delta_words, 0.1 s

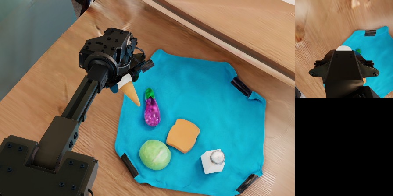R -47 674 321, 0 100 3, 83 -2 55, 38. Camera 754, 0 92 39, 100 0 0

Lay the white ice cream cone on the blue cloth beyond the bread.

R right 29 down 7 near 3 tipnear 1 cw 2 tipleft 1 close 14
